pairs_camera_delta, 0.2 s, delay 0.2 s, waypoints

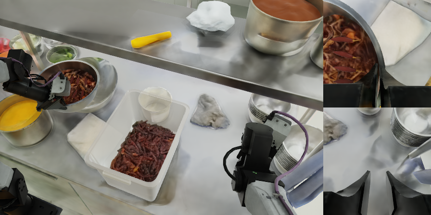R 275 128 720, 51 -22 83, 80 47 -36, 26. L -335 -4 856, 66 30 69, 5 90 -44, 3. Camera 872, 0 -63 -78

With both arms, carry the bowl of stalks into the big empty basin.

R: position x=+110 y=-44 z=+74 rotation rx=+3.0 ry=+2.4 rz=+1.4 grip=+1 | L: position x=+2 y=-60 z=+38 rotation rx=+7.3 ry=+1.4 rz=-1.1 grip=-2
